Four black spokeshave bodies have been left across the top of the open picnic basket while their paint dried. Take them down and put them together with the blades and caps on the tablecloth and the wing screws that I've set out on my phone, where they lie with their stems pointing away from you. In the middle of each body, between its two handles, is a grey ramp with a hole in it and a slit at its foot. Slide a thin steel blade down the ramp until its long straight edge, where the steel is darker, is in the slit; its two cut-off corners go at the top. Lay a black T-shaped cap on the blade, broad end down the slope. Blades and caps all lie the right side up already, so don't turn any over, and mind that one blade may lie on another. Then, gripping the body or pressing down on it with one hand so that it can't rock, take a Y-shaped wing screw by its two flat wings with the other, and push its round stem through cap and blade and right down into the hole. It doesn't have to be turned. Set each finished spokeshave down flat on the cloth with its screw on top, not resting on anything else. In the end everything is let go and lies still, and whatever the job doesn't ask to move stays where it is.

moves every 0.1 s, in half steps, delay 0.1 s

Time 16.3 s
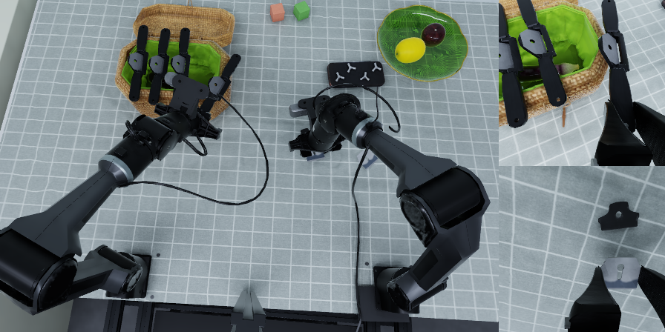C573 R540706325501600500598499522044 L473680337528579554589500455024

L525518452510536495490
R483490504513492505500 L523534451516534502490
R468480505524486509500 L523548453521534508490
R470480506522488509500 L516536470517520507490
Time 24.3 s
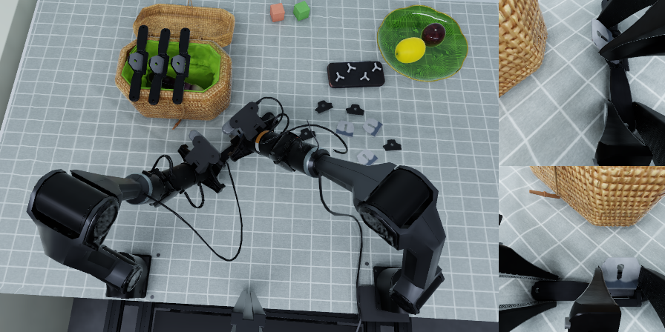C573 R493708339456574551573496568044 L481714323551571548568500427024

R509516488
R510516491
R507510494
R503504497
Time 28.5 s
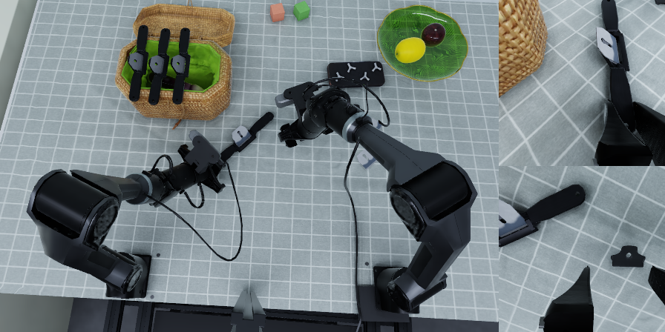C573 R533706336497599513593499536068 L481714323551571548568500427024

R511504504490508498500
R511504504490508498500
R514504503490508498500
R512504502490506498500
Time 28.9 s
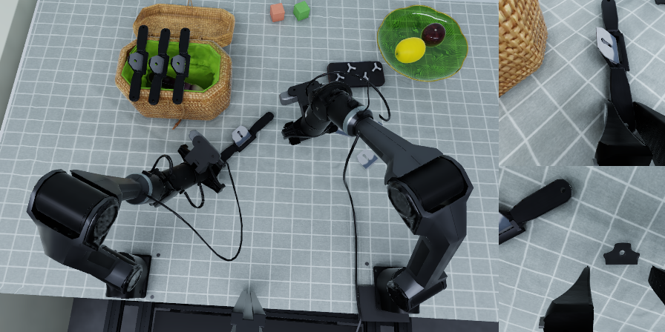C573 R535707336499600507595499532068 L481714323551571548568500427024

R511504504490506498500
R507502505492506499500
R503500503
R499498504
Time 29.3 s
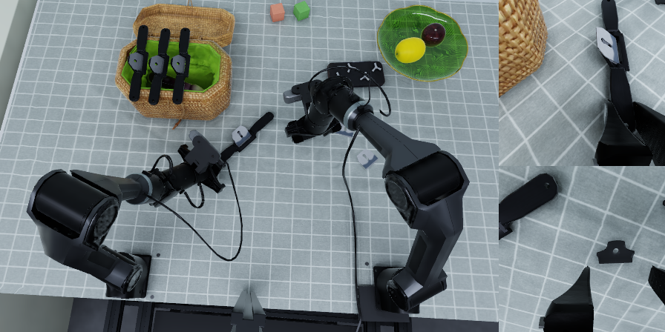C573 R538708336501600501596499529068 L481714323551571548568500427024

R497496503
R494496504
R494496504
R497496503
R497498501
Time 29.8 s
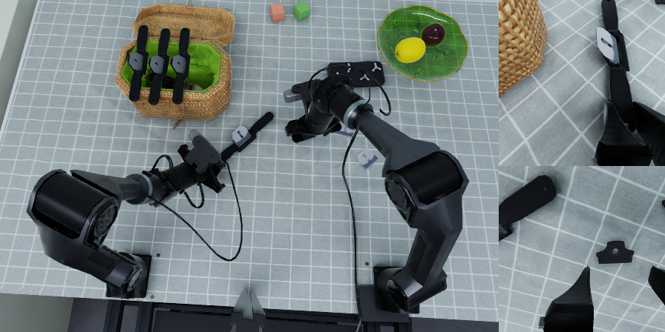C573 R538708336501600501596499529068 L481714323551571548568500427024

hold
hold
R499514504500494500483
R499526508502490501483
R499534508502490501492
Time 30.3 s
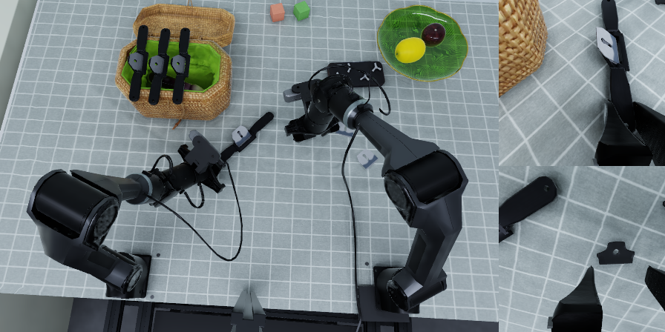C573 R538708336501600500596499529056 L481714323551571548568500427024

R499534508502490501500
R501532503502494501500
R503530499
R503522499
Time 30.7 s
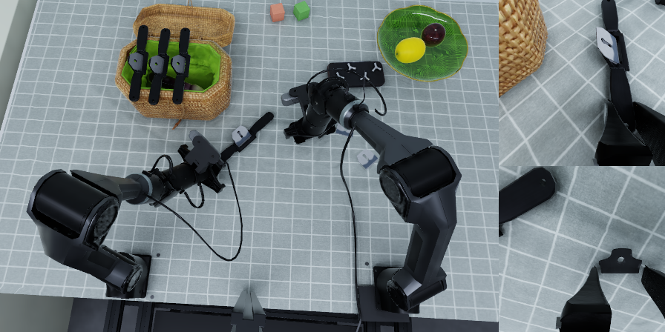C573 R537713337501600500595499532052 L481714323551571548568500427024

R502514501
R502510501
R502510501
R502510501
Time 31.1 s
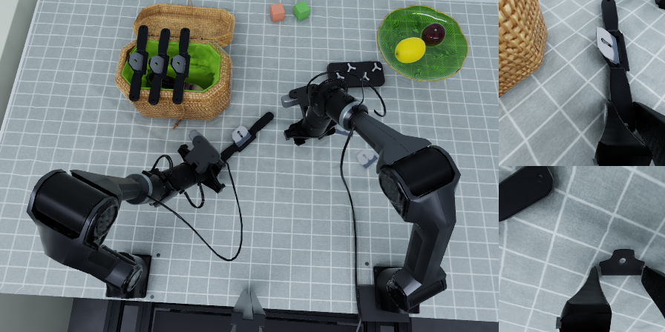C573 R538714337501600500595499533052 L481714323551571548568500427024

R502510501
R502508501500498500485
R501508503500498500485
R498508499500498500490
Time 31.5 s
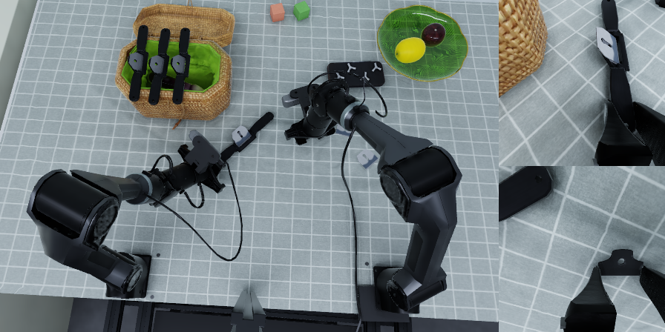C573 R538714337500600501594500533046 L481714323551571548568500427024

R498508499500500500494
R499508497500500500495
R499508497500500500495
R499508497500500500495
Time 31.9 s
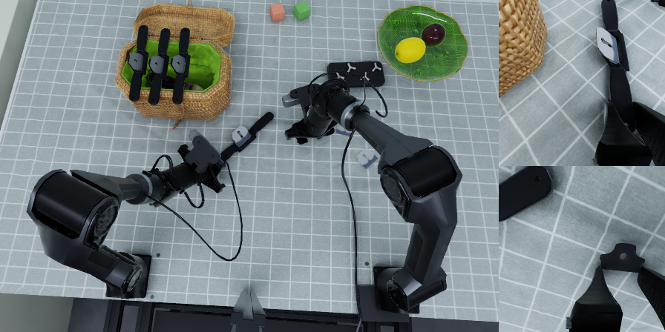C573 R538714337500600501594500533043 L481714323551571548568500427024

R498496499498500499505
R496484500
R496470500
R494456498
R496458499
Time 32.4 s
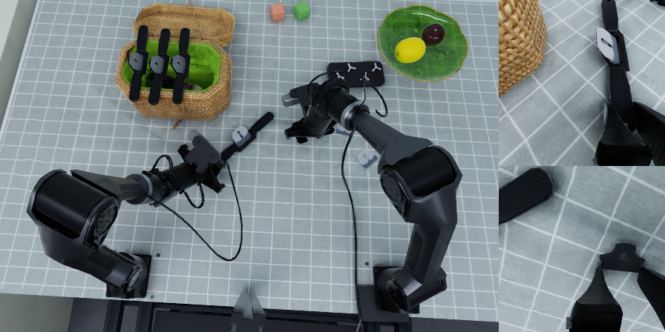C573 R538713338500600502594500533043 L481714323551571548568500427024

R496466499
R496470500
R496470500
R496472500
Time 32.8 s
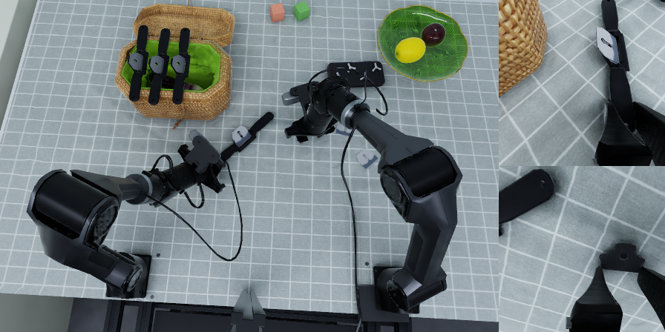C573 R538712338500600500594500533043 L481714323551571548568500427024

R496472499
R497476501
R500486500
R500494500
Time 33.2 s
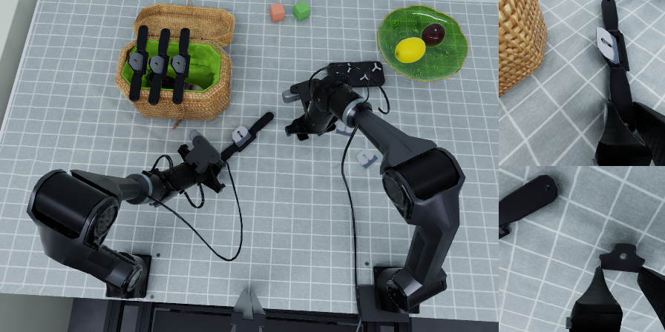C573 R538709338500600501594500533043 L481714323551571548568500427024

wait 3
R500510500
R499522502
R499532502
R502542501
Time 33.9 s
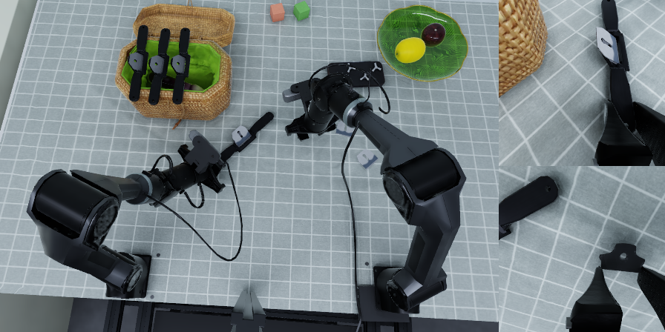C573 R538709338500600501594500533043 L481714323551571548568500427024

R503538499
R503528499
R503520499
R503516499
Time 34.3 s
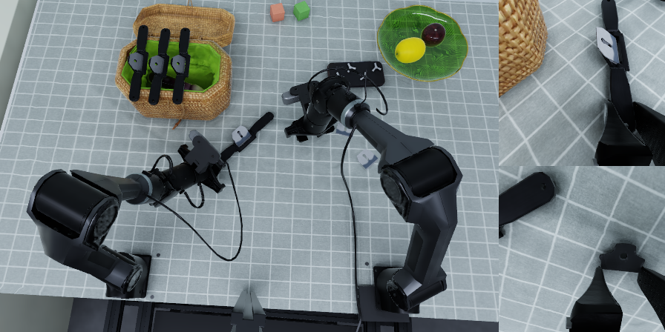C573 R538712338500600501594500533043 L481714323551571548568500427024

R503516499500498500514
R503516499500498500510
R501514498500500500505
R501510498
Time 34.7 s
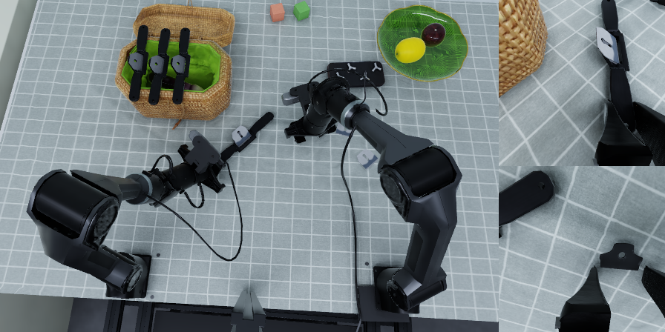C573 R538713338500600501594500533053 L481714323551571548568500427024

R501506498
hold
R500496500
R500490500502498501500
R496490505500508500500
R492488510500514500500
R494488510500516500500
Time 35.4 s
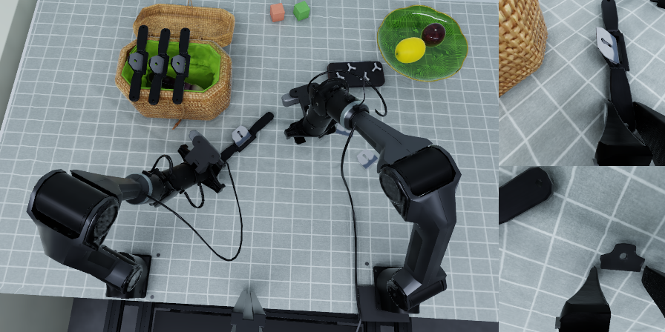C573 R538714338500600501595500532053 L481714323551571548568500427024

R494494510498514499500
R496500505496512499500
R497506503496508499500
R497508501
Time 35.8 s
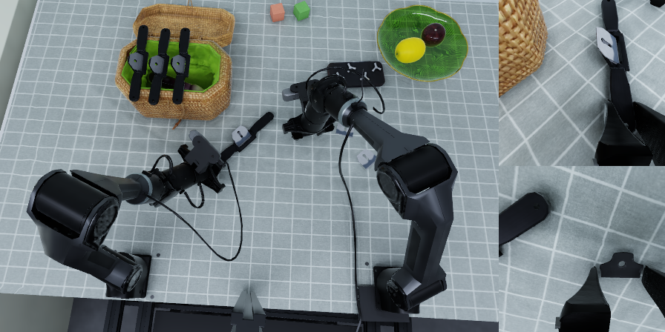C573 R537714340500600502597500525053 L481714323551571548568500427024

R500508500
R500506500
R500506500
R500508500
R500508500
R500506500
R500506500
R500506500
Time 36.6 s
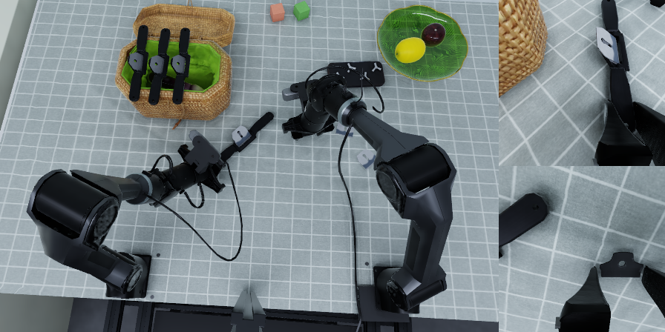C573 R537714340500600501597500524053 L481714323551571548568500427024

R500506500
R500506500
R500506500
R500506500
R500506500
R500506500501500498485
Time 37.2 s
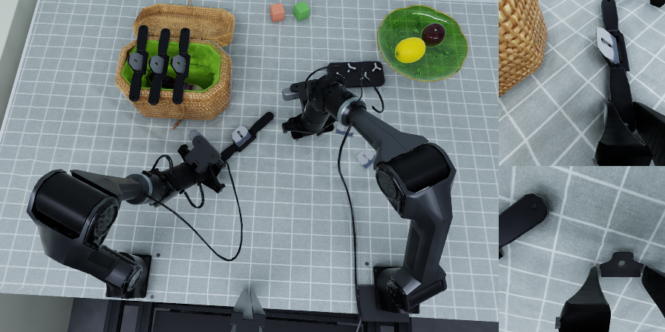C573 R537714340500600500597500524053 L481714323551571548568500427024

R500506500501500498485
R501506498500500500491
R499508497500498500495
R499508497500498500495
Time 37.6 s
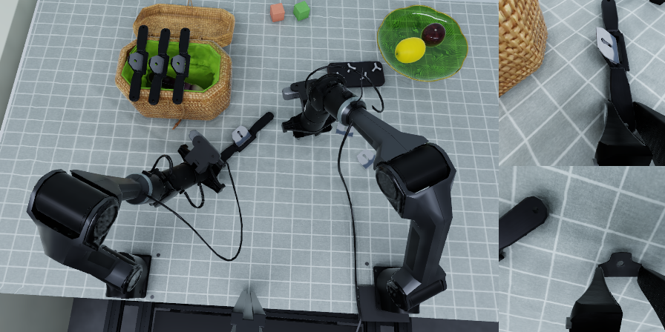C573 R536713340500600501597500523043 L481714323551571548568500427024

R501506498500498500495
R501496498500498500505
R499486497
R499472497
R500458496
R499460497
R501464498
R500466500
R499466502
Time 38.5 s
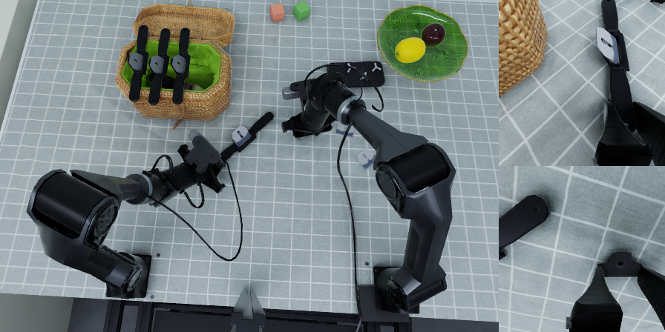C573 R536713340501600499597500523043 L481714323551571548568500427024

R499466502
R499468502
R499472502
R499482502
